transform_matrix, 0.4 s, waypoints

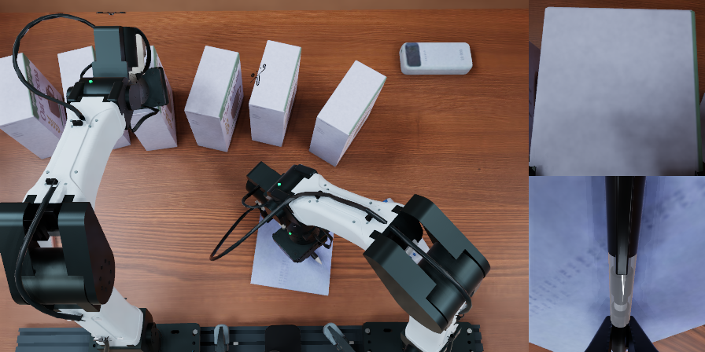R 176 -56 22, -20 -16 -97, 64 -76 0, 10. L 464 260 147, 54 7 -84, 14 -99 1, 61. Camera 33 26 911, 31 0 -95, -1 -100 -1
right matrix: 0.738 0.644 -0.199 0.176 0.624 -0.765 -0.162 -0.056 -0.257 -0.004 -0.966 0.022; gripper: 0.010
left matrix: 0.831 0.137 0.540 0.464 0.118 -0.991 0.070 0.260 0.544 0.006 -0.839 0.147; gripper: 0.061

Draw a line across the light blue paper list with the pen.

right matrix: 0.740 0.644 -0.195 0.176 0.622 -0.765 -0.165 -0.058 -0.255 0.001 -0.967 0.020; gripper: 0.000
left matrix: 0.834 0.135 0.535 0.464 0.118 -0.991 0.066 0.260 0.539 0.008 -0.842 0.147; gripper: 0.027
